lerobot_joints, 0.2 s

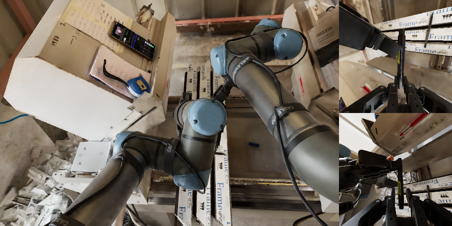R joints -70 -120 -68 -113 140 -71, 540 30 383, -55 62 -55, 73 3 -69, 28. L joints -103 -86 -119 -31 116 86, 527 112 384, 58 29 -76, -81 11 -57, 15. Camera 3 9 1060, 61 16 -78, 9 -99 -13
{"right_j1.pos": -69.6, "right_j2.pos": -120.0, "right_j3.pos": -67.7, "right_j4.pos": -112.5, "right_j5.pos": 140.1, "right_j6.pos": -71.0, "right_grip.pos": 32, "left_j1.pos": -102.5, "left_j2.pos": -85.8, "left_j3.pos": -118.8, "left_j4.pos": -31.1, "left_j5.pos": 115.6, "left_j6.pos": 85.8, "left_grip.pos": 17}

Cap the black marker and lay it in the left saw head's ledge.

{"right_j1.pos": -70.5, "right_j2.pos": -120.6, "right_j3.pos": -65.3, "right_j4.pos": -114.4, "right_j5.pos": 139.0, "right_j6.pos": -69.3, "right_grip.pos": 32, "left_j1.pos": -101.6, "left_j2.pos": -84.8, "left_j3.pos": -116.5, "left_j4.pos": -35.8, "left_j5.pos": 113.8, "left_j6.pos": 93.7, "left_grip.pos": 0}
